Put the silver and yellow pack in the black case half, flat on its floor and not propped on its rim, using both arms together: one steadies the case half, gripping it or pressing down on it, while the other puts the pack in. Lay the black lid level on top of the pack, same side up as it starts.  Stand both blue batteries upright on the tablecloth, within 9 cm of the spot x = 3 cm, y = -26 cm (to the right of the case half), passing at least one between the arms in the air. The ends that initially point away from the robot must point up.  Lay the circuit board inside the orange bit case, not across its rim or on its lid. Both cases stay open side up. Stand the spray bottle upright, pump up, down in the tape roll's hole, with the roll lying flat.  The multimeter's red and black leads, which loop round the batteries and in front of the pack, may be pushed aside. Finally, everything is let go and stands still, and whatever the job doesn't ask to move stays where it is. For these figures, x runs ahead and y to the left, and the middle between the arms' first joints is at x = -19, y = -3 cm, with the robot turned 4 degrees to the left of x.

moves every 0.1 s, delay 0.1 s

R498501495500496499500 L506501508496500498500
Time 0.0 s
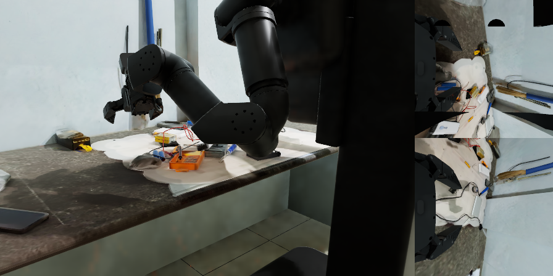C514 R571549621433557548558500581108e647536520 L442553512468557575592499540108e522538415

R495501489500492499500 L512501516492501497500
R494503484500489498500 L518496527489503497500
R493504481499487497500 L521498531489503497500
R497503488499492498500e522487507 L514494524494502498500
R498502493500495498500e519488506 L509496516494501498500e440475494
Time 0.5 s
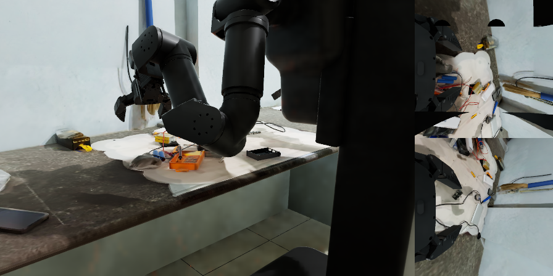C514 R568550615428559536544499590108e653533521 L450554522473570567592499538108e506539422

R498504488500491497500 L507499515488499496500e421467506
R493503481500486498500 L515498524483499494500e402451513
R494504483500488498500 L519495526481500494500e398438514
R495504483500488497500 L522495527477499492500e392424526
R492504480499486497500 L521500524472497490500e397421542
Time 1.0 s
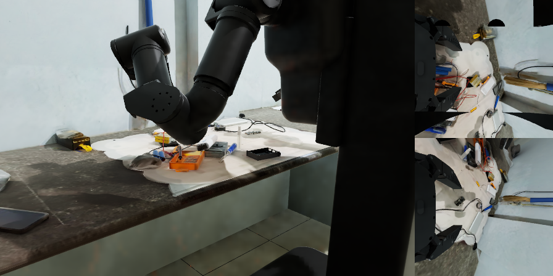C514 R565550608424561523527497596108e661527525 L457554534478574563594499533108e485530425

R493504482499488497500 L514507513471494491500e417430547
R492504480499486497500 L504512505471493493500e439443549
R490505475499483497500 L500512505475495496500e461460548
R489505473500482497500 L498506505487498499500e480476528
R489505472500481496500 L498501504497500501500
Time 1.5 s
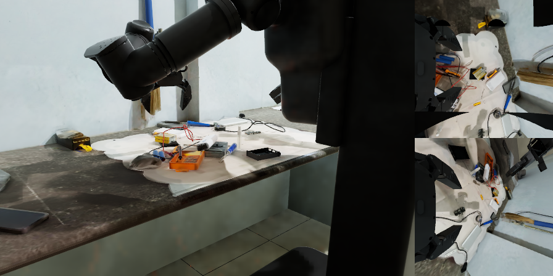C514 R560552597424565502501497600108e667522533 L465554543487592537593499536108e458510442

R490505473499481496500e510485530 L498501499
R490504477500483497500 Le495489497
R493504484500489498500 Le494486496
R494503486500491498500 L498499499
R495502487500491498500
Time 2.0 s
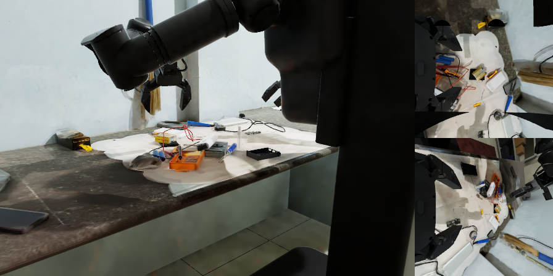C514 R556554585429569482474498596108e670516544 L465555544487593535593500536108e455505443

R495501489500491498500
R496502491499493499500
R497501492500494499500 Le496490497
R498501495500497499500 Le495489497
R498500495500497500500
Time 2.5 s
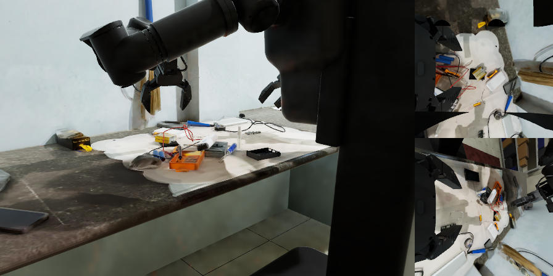C514 R554554581434570473462499593108e670514551 L465555544487593535593500536108e455503442

R497501494500496500500
R498501493500495499500
R498501493500496499500
R498501496
R499500498 Le498495499
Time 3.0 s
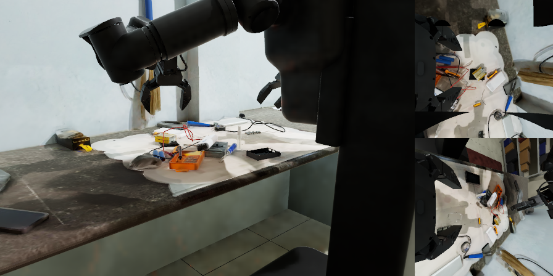C514 R553554578436571470457499590108e669513553 L465555543487593535593500536108e454502442

Le498495499
hold
hold
hold
R496504493500500500460 L499503505500496499466
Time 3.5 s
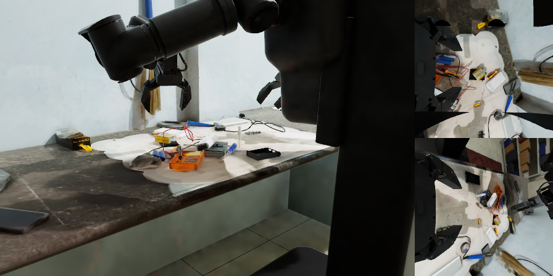C514 R553555578436571469456500590108e669513553 L465555543487593535593500536108e454501442

R492508486500501500460 L499506510499491499466
R488514477499501500460 L500510515498488498471
R485517471499502500460 L501512518498486497485
R487514474499501500476 L500509515498489498500e499502516
R487513474499501500486 L500509514498489498500e498498516
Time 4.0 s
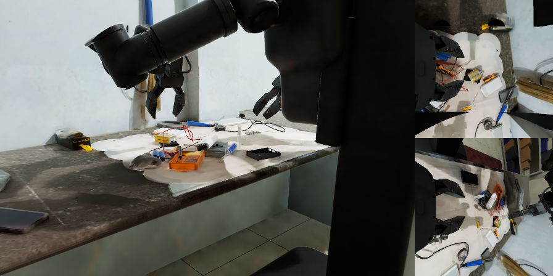C514 R548560569436571471459500591058e668515552 L464558550482594530585499552075e455506448

R485516474500502500495 L497509516498487499500
R485514471 L500510515498488498500
R486514472499501500500 L500510516498488498500
R486513475499502500500 L498510515498487498500e500498520
R488511476 L500510514498489498500e498494518
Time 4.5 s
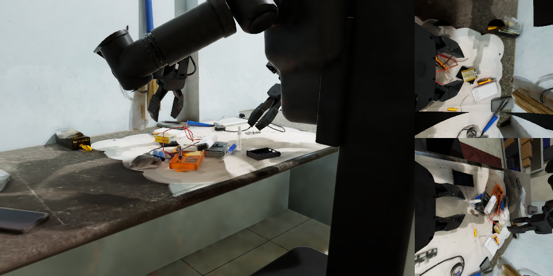C514 R542567559435571473461499592049e666519551 L462561557479595524573499569075e456508457

R491507485 L498506508498494500500
R494505489499501501500 L500506509498493499500
R495505492 L499507511499491498500
R496506491 L501507511499492498500e499492515
R497505494 L499506508498493499500e496487513
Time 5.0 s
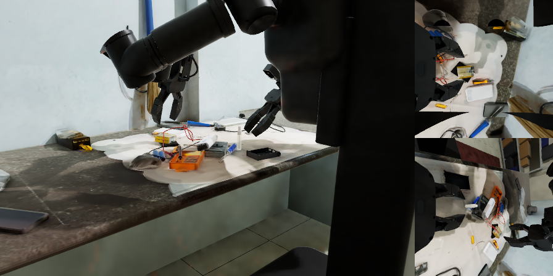C514 R538571551434570473463500593049e664522549 L462565563478596518559498581075e456507465

R497503496 L497503507499495501500
R498502498 L500502504
L501503503499497499500
L500504504499496499500e497489509
L500505506499496499500e496486511
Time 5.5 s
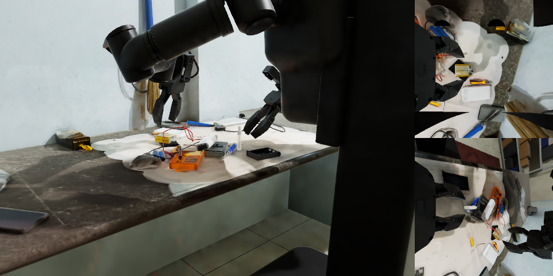C514 R537572549434570473462500593049e663523549 L462567566478596515553499585075e456505469

L497503505499496501500
L499502503
hold
hold
hold
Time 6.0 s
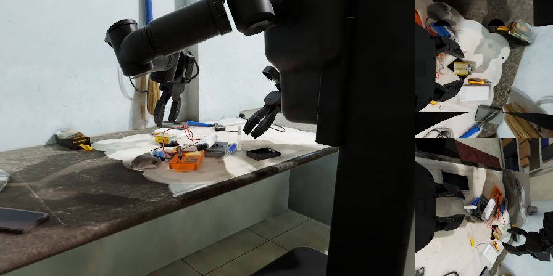C514 R537572549434570473463500593049e662523548 L461568567477596513549500587075e455502472

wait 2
R495503498500501500500 L501512500
R490506496 L501520499499501499500
R491504495 L501518497
R490503496 L500513499
R488504496 L501512500e497493502
R488503495 L501513499e497491503
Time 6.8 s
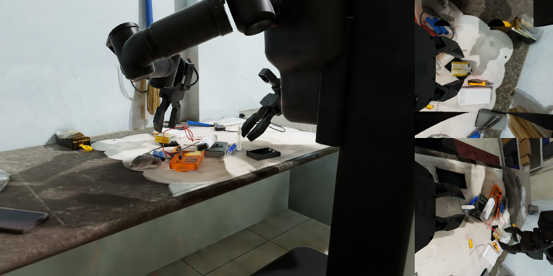C514 R533574548434571474464500593049e659526549 L462575567478597513549500587075e456503472

R490502496 L498509499
R493502497 L498506499
R494501498 L499503500
R494500498
R493499498 Le497490502
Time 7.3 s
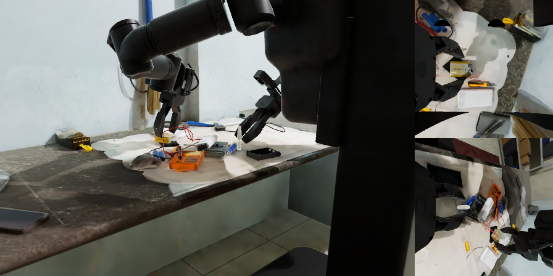C514 R529575546434571474464500593049e655529549 L461579567478597512549500587075e455501473

R493499497 Le496488503
R495499498 L499498500
R497500499501500500460 L500499500500501500460
R499500500501500500460 L501499500500501500460
R500499499500500500461 L500499500500501500460
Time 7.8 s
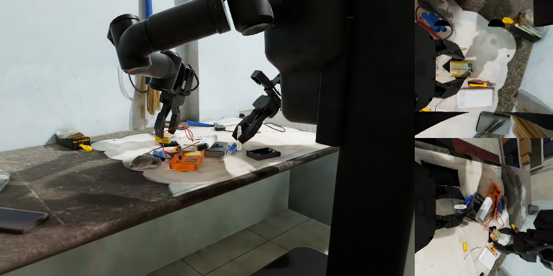C514 R526575546434571475464500593030e652531550 L462579567478597512550500587059e455499474

R500499499500500500479 L500499500501500500460
R500499499500500500487 L500499500501500500460
R500499499500500500487 L500500500500500500460
R500499499500500500487
hold
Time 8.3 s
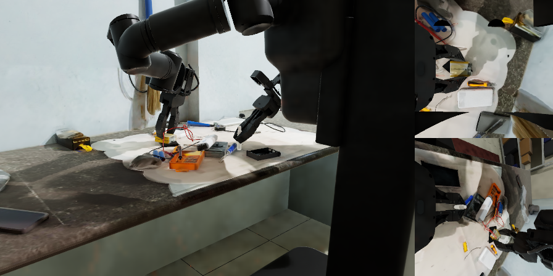C514 R527576545434571475464500593014e652531550 L462579567478597513550500587051e454498473

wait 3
R499489500 L500487500500501500490
R499479501 L500475500
R495472516 L499465502502509500490
R493471532 L500463503503517500490
R492481543 L499468501503517500490
